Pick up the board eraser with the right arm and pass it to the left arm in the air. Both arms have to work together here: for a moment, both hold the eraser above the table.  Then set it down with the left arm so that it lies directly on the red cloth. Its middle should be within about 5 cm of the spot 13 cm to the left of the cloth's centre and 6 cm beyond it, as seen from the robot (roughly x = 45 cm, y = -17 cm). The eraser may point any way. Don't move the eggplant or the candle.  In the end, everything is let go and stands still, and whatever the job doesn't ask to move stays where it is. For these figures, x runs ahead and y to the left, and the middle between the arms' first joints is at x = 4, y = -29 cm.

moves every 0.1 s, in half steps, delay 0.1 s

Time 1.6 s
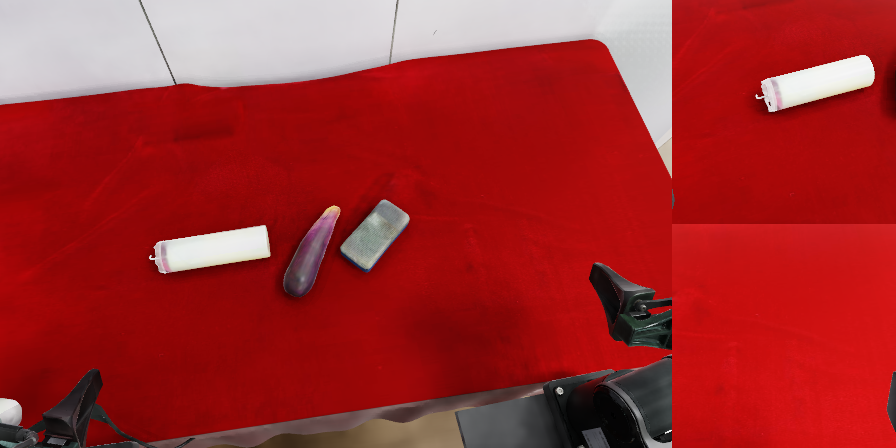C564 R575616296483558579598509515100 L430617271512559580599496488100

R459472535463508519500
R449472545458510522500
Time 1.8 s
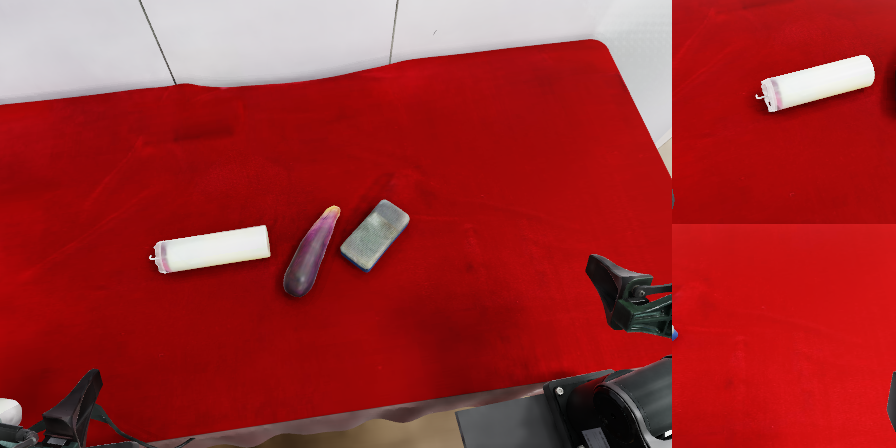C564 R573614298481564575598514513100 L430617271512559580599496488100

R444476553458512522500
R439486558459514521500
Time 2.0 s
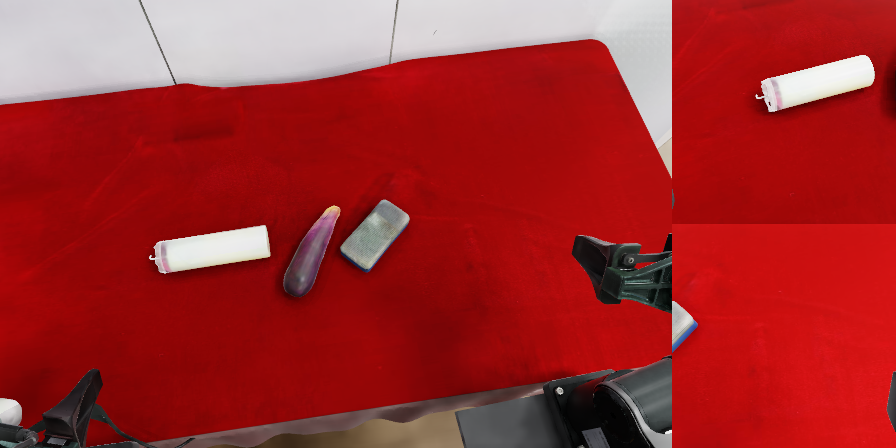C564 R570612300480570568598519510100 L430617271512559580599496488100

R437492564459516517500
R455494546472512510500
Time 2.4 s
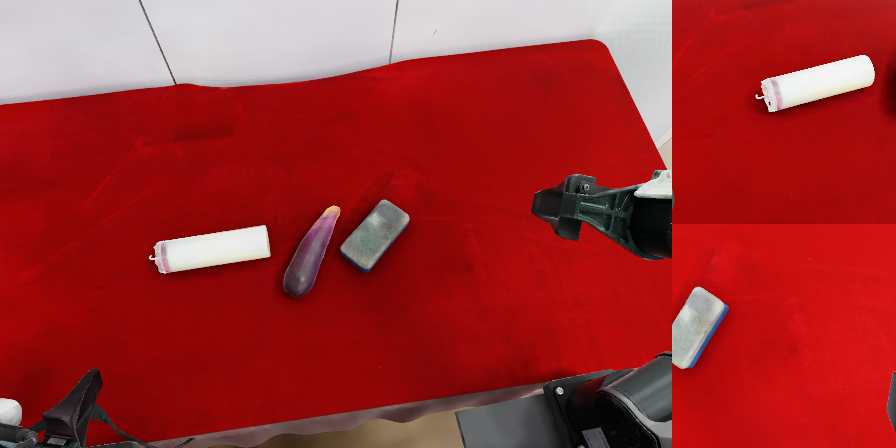C564 R560611309477583550596529496100 L430617271512559580599496488100

R453510546475514509500
R447516547475514507500
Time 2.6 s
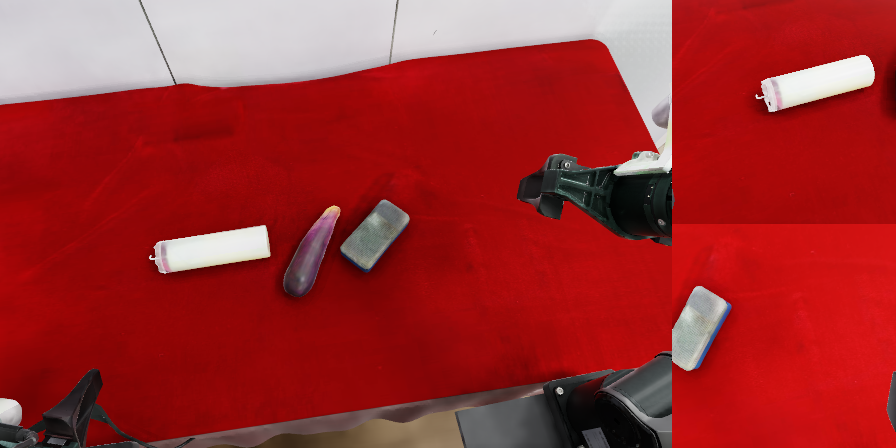C564 R557612313477587544595530490100 L430617271512559580599496488100

R442524551473514506500
R445524547475514505500
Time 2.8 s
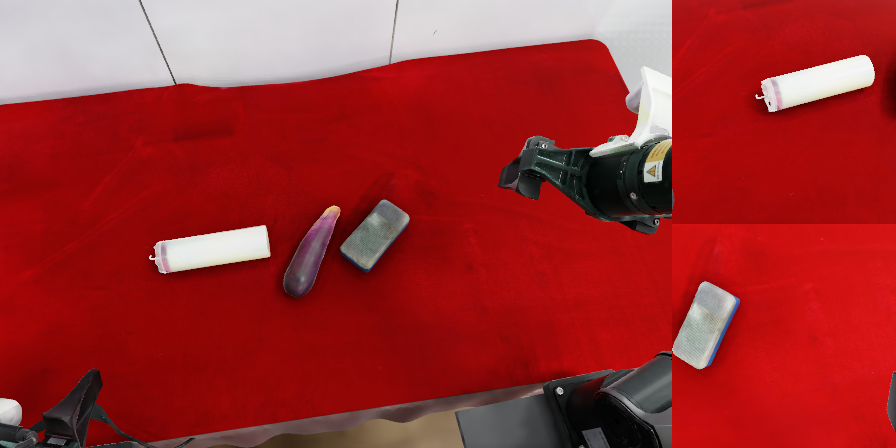C564 R554613315477589540594531486100 L430617271512559580599496488100

R443532547475516505500
R441540544473516504500
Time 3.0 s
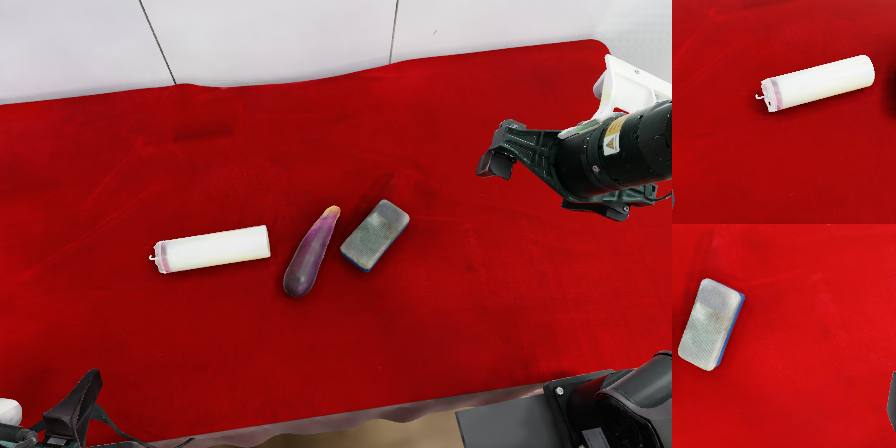C564 R548617320479593531593529477100 L430617271512559580599496488100

R441540544475516503500
R442546540475516503500
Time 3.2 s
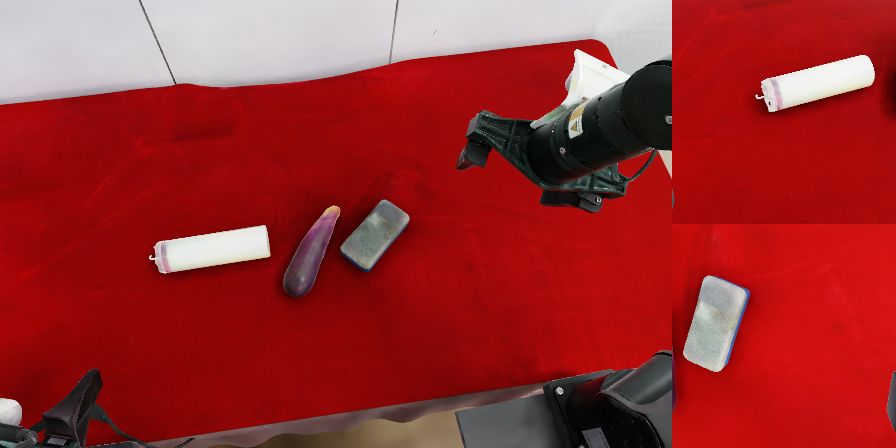C564 R544620324480595524592527471100 L430617271512559580599496488100

R440552538476518501500
R440558536474518500500
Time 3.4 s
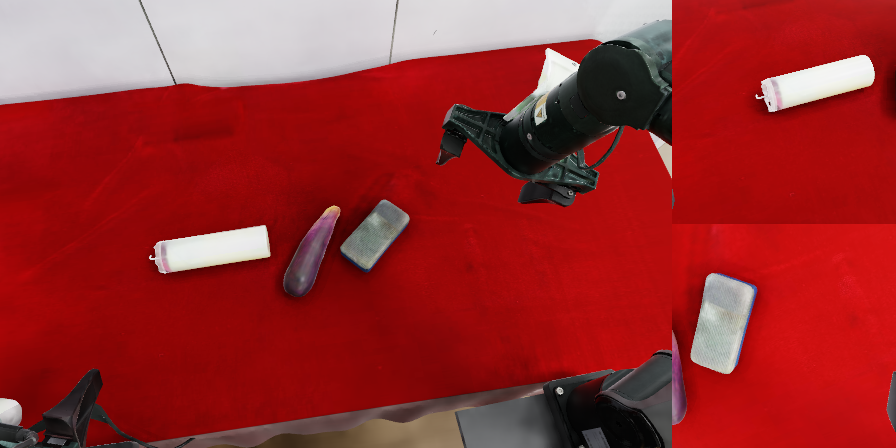C564 R540624327480596518591525465100 L430617271512559580599496488100

R458540526482512499500
R460544523484512500500
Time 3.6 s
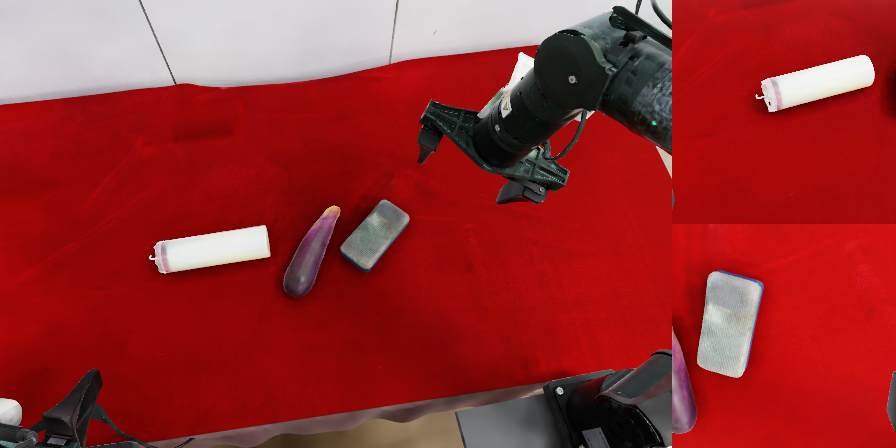C564 R535629329482598511589521459100 L430617271512559580599496488100

R457552522482514498500
R448564523478516497500
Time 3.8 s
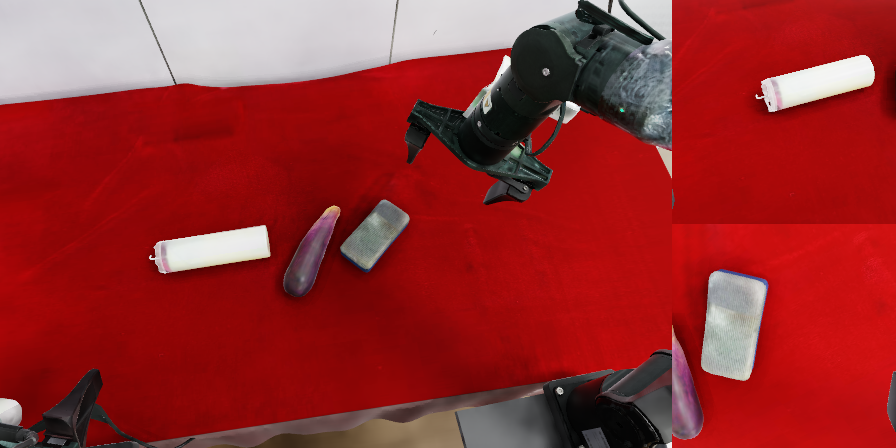C564 R533632331483598507588519456100 L430617271512559580599496488100

R459550517484514498500
R462552513484514498500
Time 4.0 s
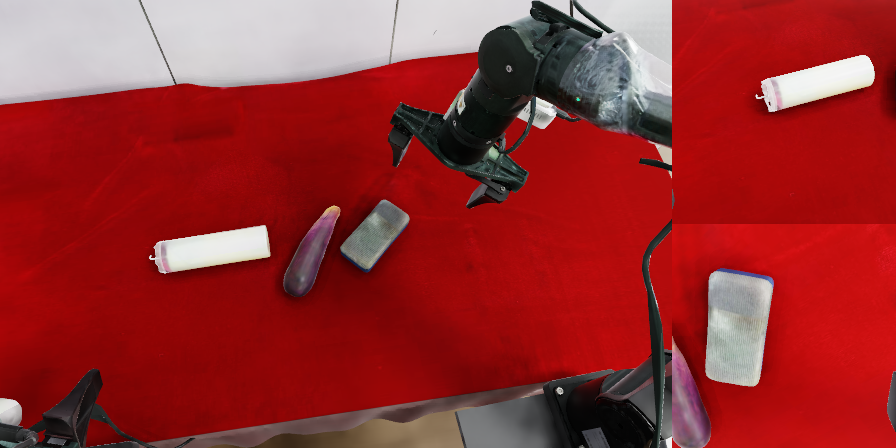C564 R529638333484599502586515451100 L430617271512559580599496488100

R462556513484514496500
R460562513482514496500
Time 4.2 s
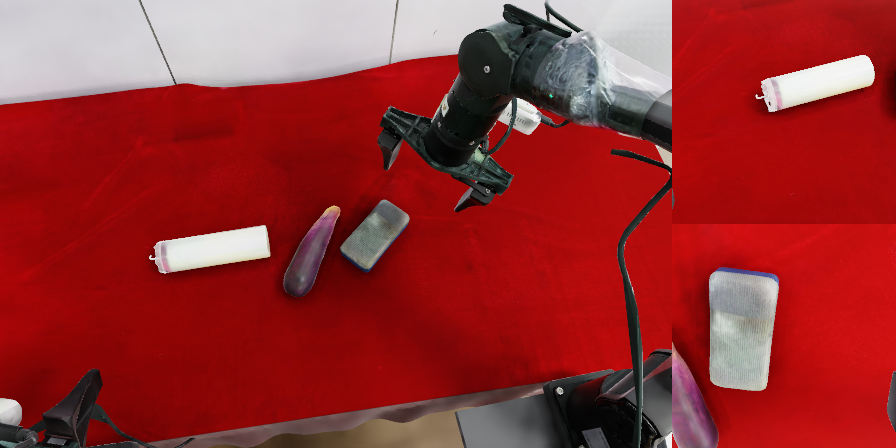C564 R526642334485599498584512448100 L430617271512559580599496488100

R464556509484512496500
R473546506488510496500
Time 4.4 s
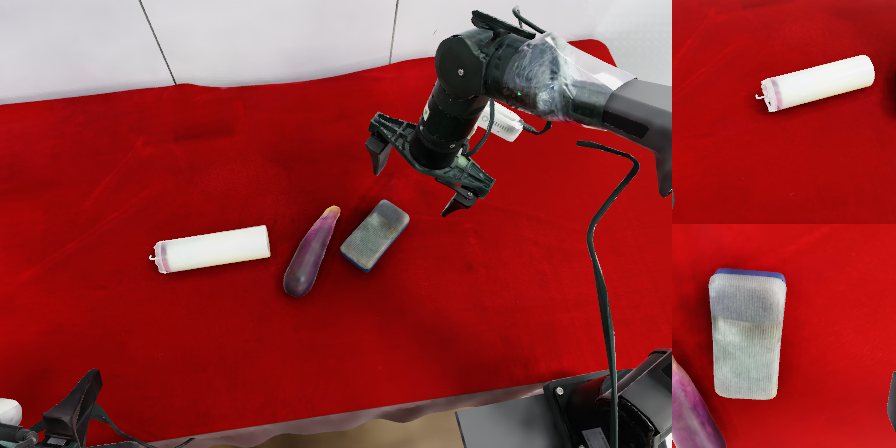C564 R523647334487599493583507444100 L430617271512559580599496488100

R477538503490508497500
R481532503492508497500
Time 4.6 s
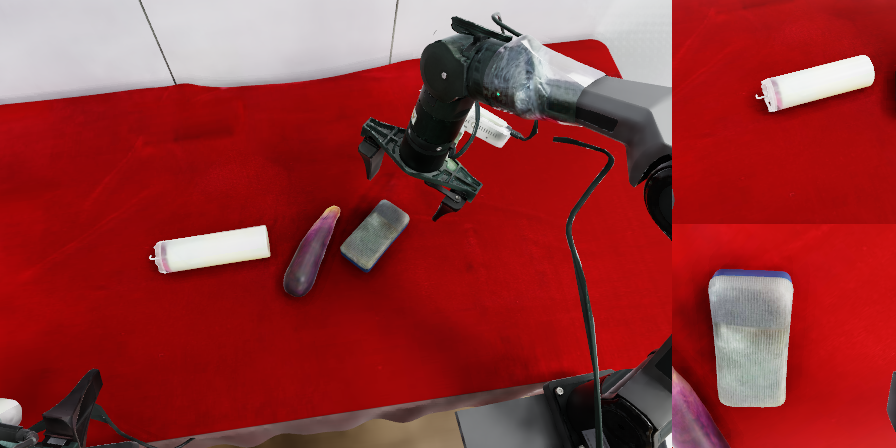C564 R522650335487599491581505442100 L430617271512559580599496488100

R484526502494506497500
R486522502496506497500
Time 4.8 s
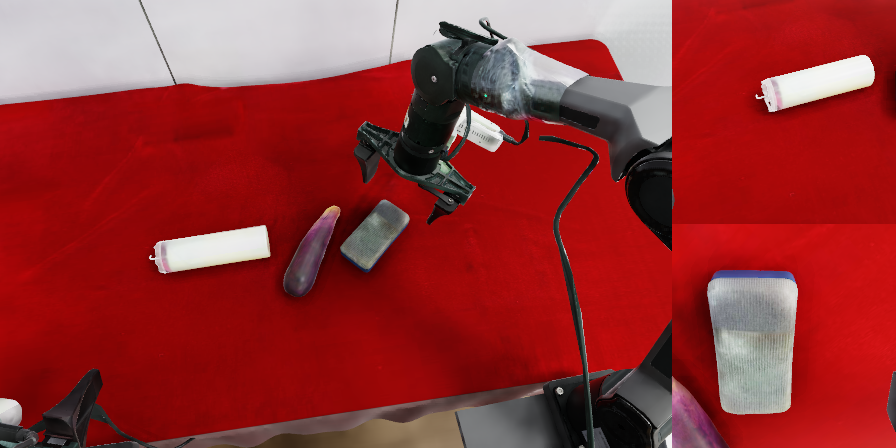C564 R521653335488599488580502441100 L430617271512559580599496488100

R488520502496504499500
R488518502496504499500
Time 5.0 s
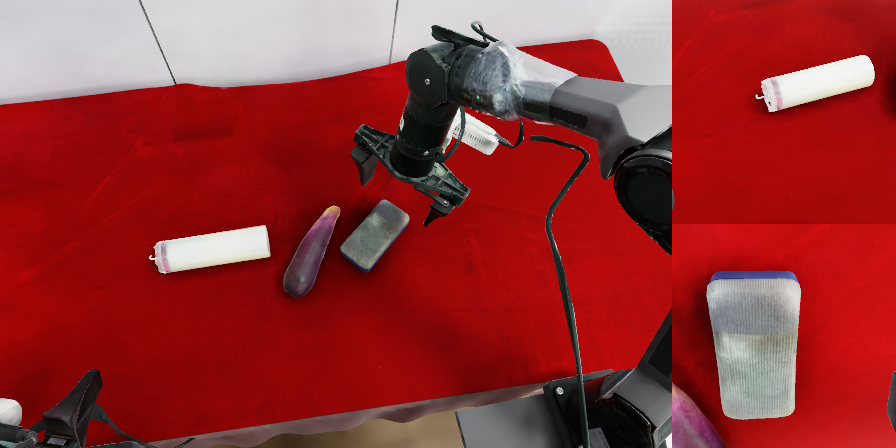C564 R520655335489599487579501439100 L430617271512559580599496488100

R488518502496504499500
R490518501
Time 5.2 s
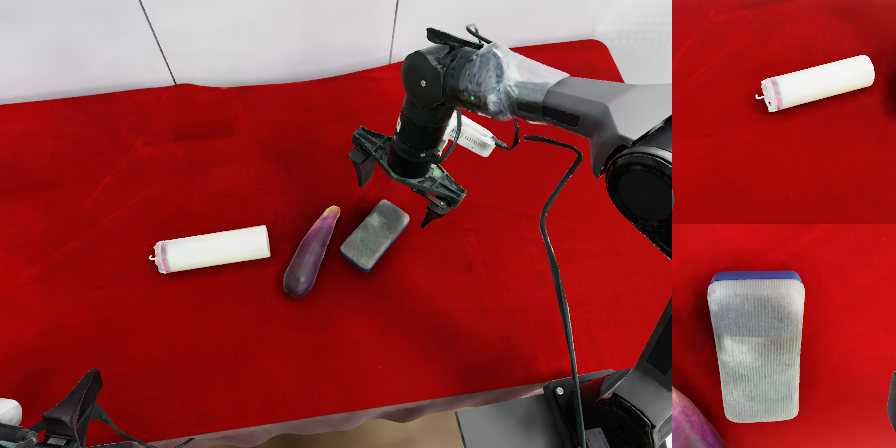C564 R519656335489598486579500439100 L430617271512559580599496488100

R492512501
R494508501
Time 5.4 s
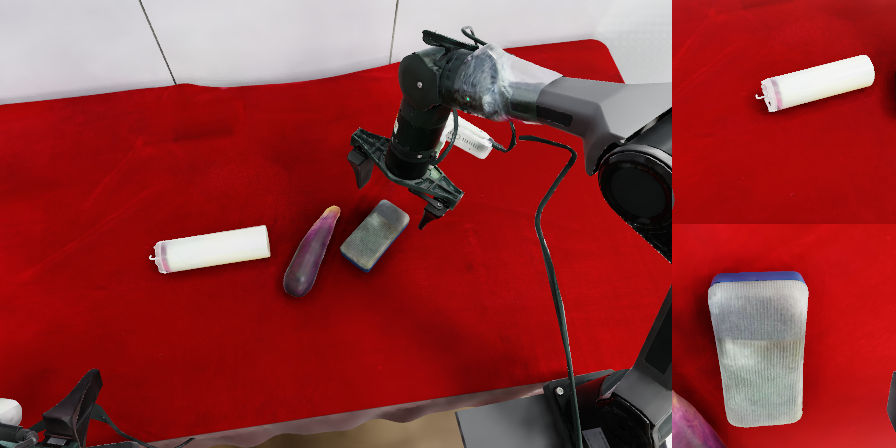C564 R519658335489598485579499438100 L430617271512559580599496488100

R494504501
R494502501
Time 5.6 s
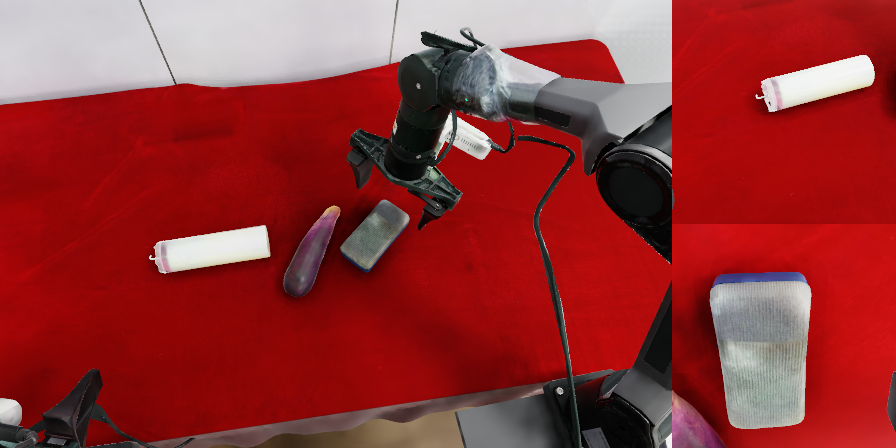C564 R518658335489598485578499438100 L430617271512559580599496488100

R496502501
R496502499
R496502499
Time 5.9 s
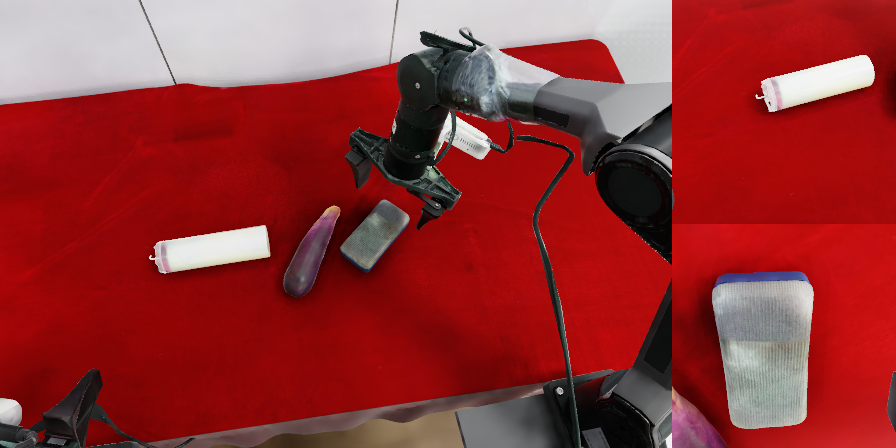C564 R518658335489598485578499438100 L430617271512559580599496488100

hold
hold
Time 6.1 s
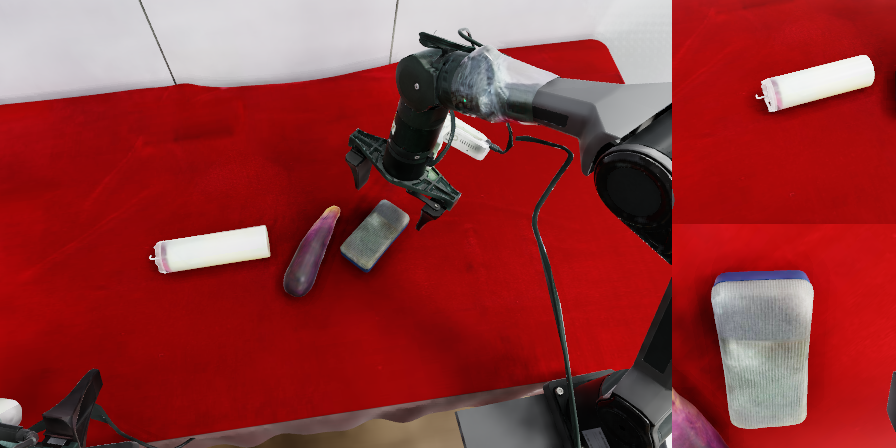C564 R518658335489598485578499438100 L430617271512559580599496488100

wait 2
R500528502498502498500
R501550506
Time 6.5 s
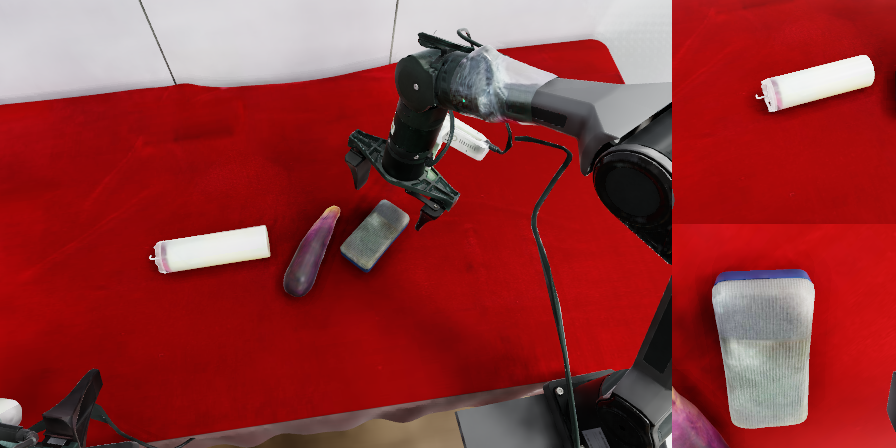C564 R518659335489598485578499438100 L430617271512559580599496488100

R501548504
R504546503
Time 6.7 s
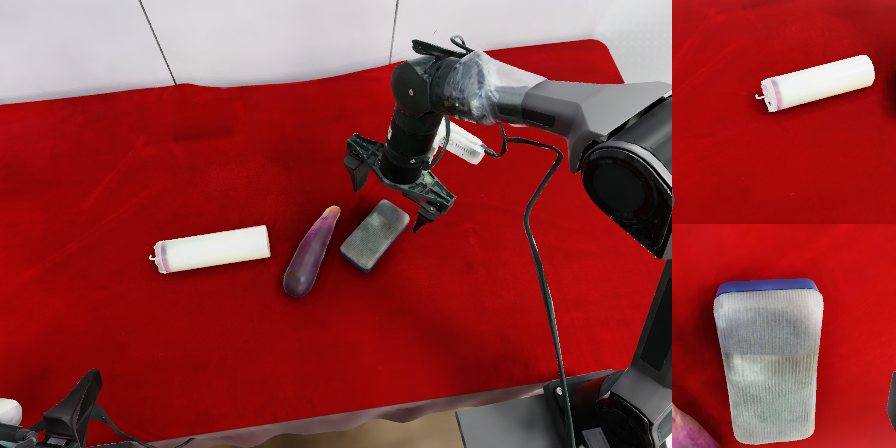C564 R517662336490598485578499437100 L430617271512559580599496488100

R506544497
R509544495
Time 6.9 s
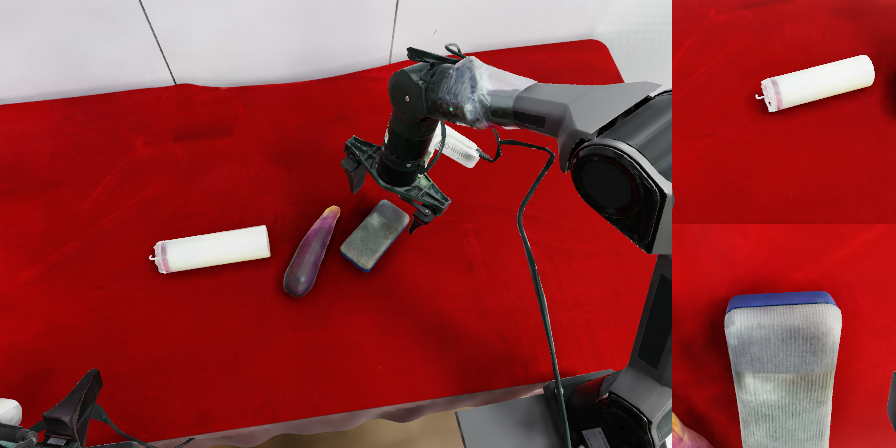C564 R516665337489598486577500437100 L430617271512559580599496488100

R509540493
R509532495
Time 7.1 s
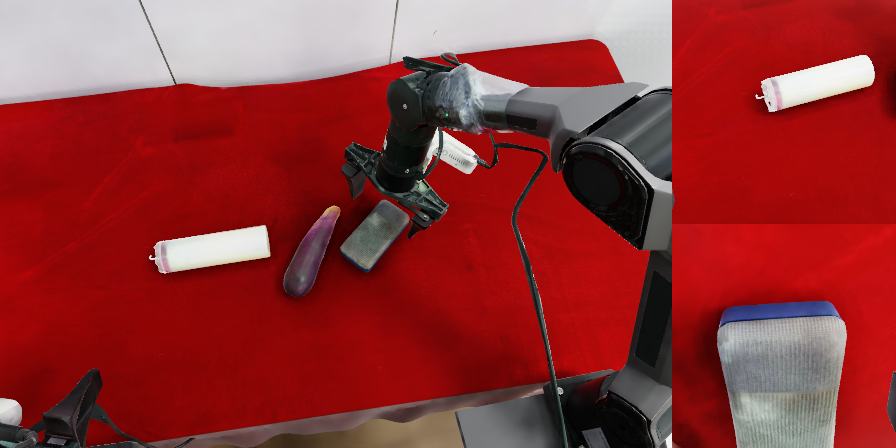C564 R516669336489598485577499436100 L430617271512559580599496488100

R509526495
R509524493
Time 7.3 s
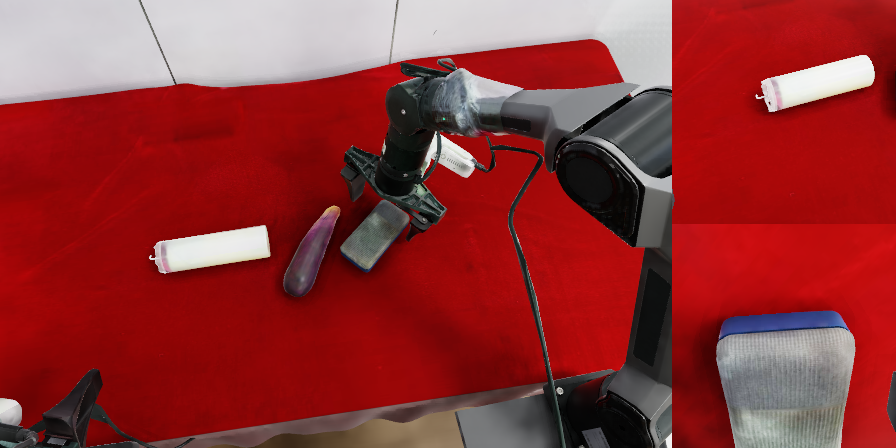C564 R516671337489598486577499436100 L430617271512559580599496488100

R509524493
R511522493
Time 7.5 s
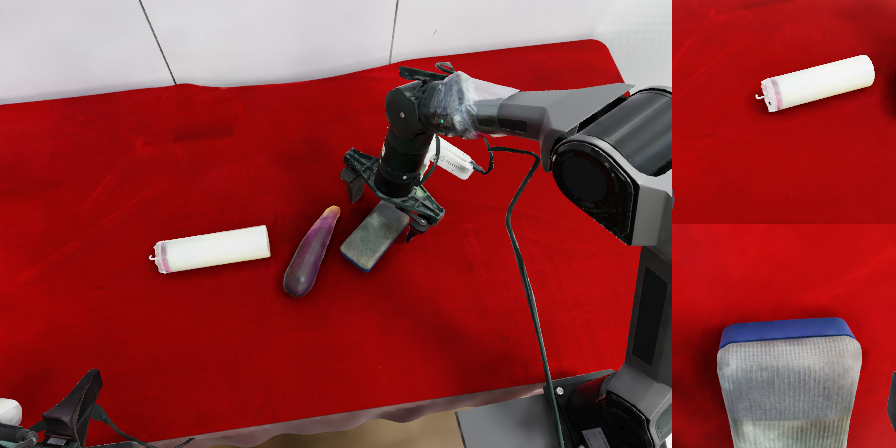C564 R516672337489598486577499436100 L430617271512559580599496488100

R511520493
R511518491
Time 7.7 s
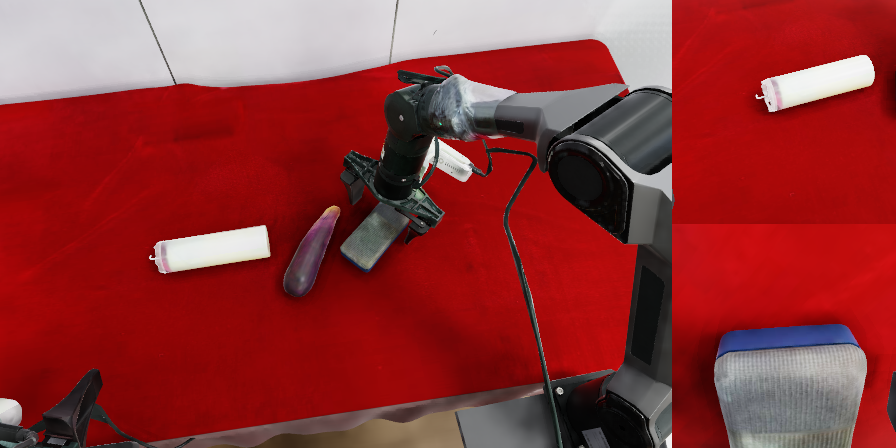C564 R516674337489598486577499436100 L430617271512559580599496488100

R511514493498498500460
R511510493498498500460
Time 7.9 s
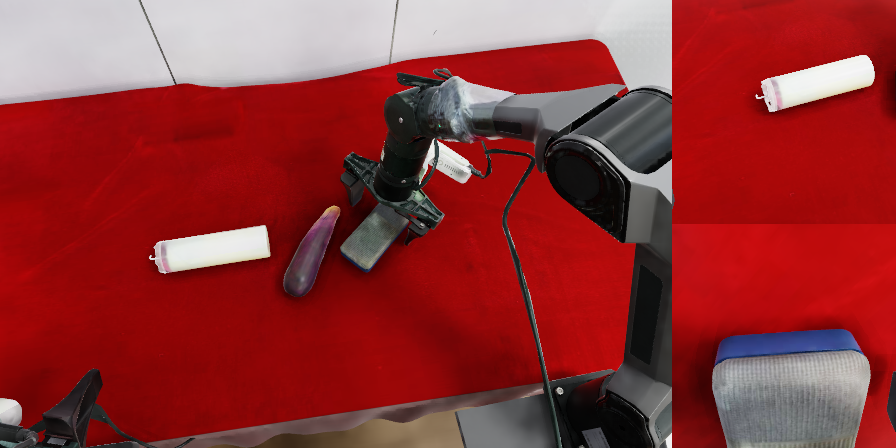C564 R516675336489598486577499436093 L430617271512559580599496488100

R511506493498498500460
R511506493498498498464
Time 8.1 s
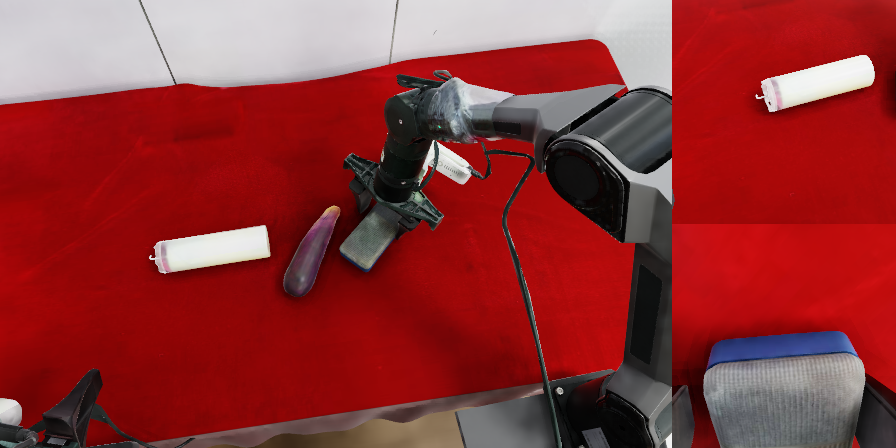C564 R516675336489598486577500436059 L430617271512559580599496488100

R511506493498498498477
R511504493498500498482
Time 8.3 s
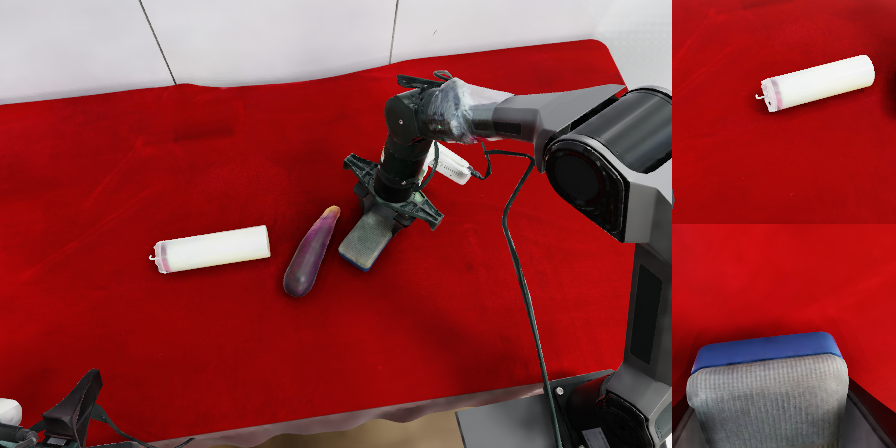C564 R516675336489598486577500437049 L430617271512559580599496488100

R511504493498500498482
R509504495498500498482
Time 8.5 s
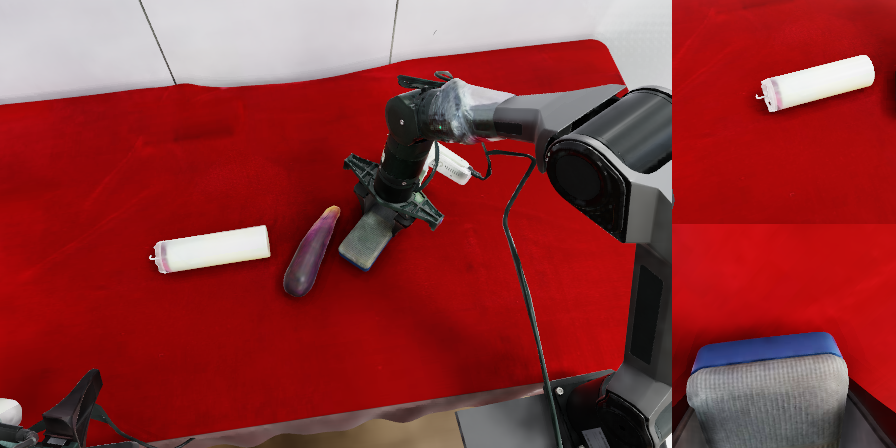C564 R516675336488598486577500436049 L430617271512559580599496488100

R506504497
R506504497
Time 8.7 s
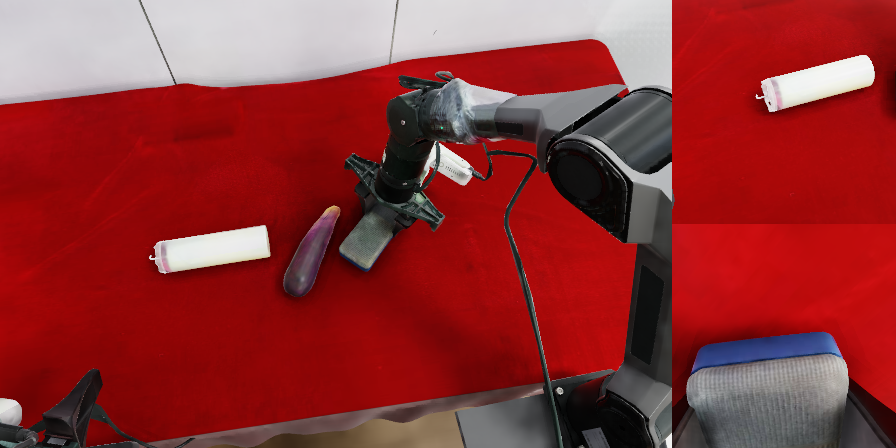C564 R516675336488598486577500436049 L430617271512559580599496488100

R505504497
R504504499
R504504499
R504504499
R502502498
hold
R502496498 L502486512495504503500
R502492500 L502472527489510507500
R500480502500500500490 L509458548484516510500
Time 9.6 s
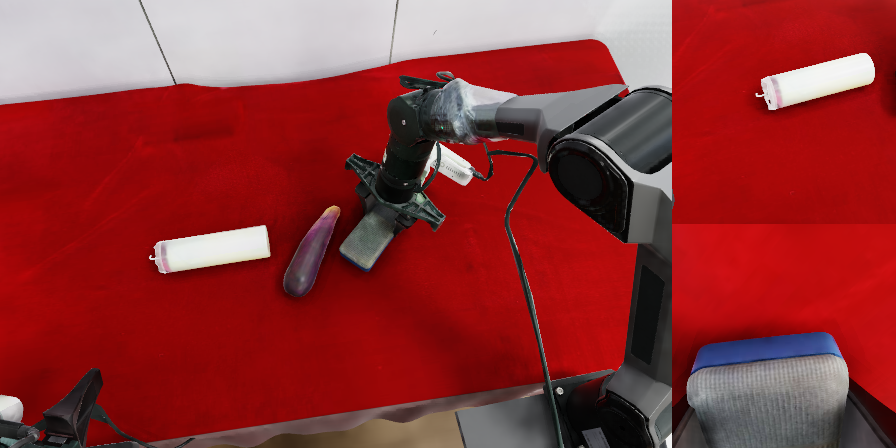C564 R517675336488598486577500436049 L430617271513561578599496487100

R497470504 L515448565484518512500
R495460505502500502490 L518448573486518512500
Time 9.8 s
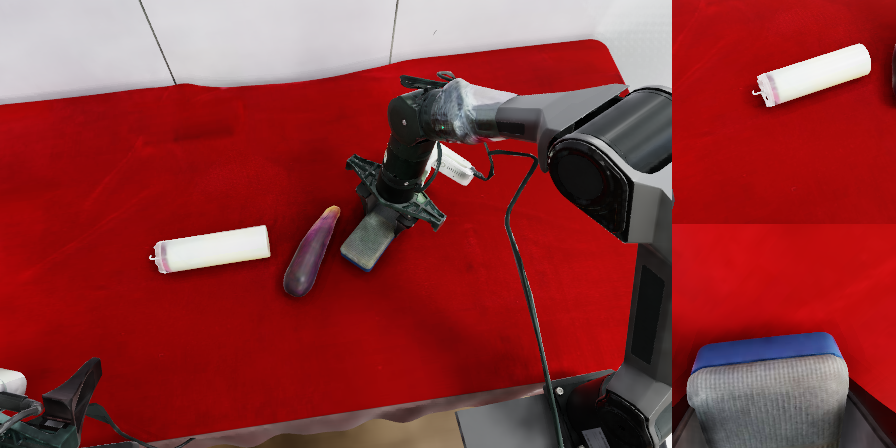C564 R517675336489598485577499436049 L431614275515566574598498482100

R491450509505500505490 L526456576488518514500
R486442514507502507490 L531466581488518514500
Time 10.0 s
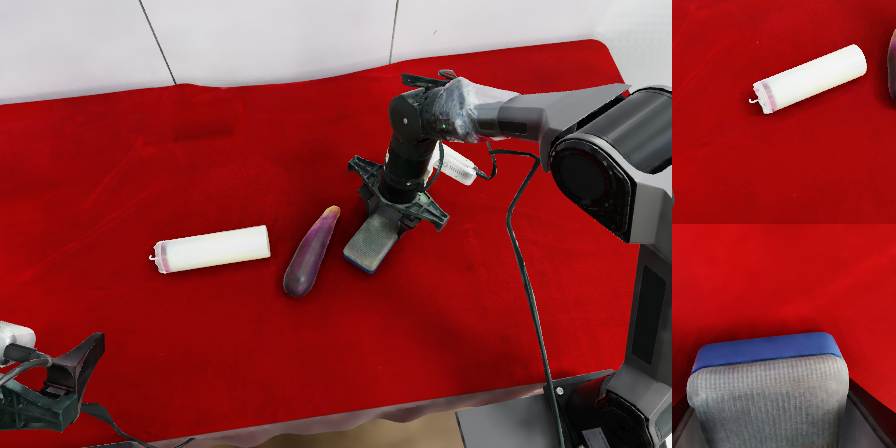C564 R518674335490598484577498437049 L433610280516570569597501477100

R484442514509502507490 L535472582488518512500
R484442514507502507490 L543480581490516513500
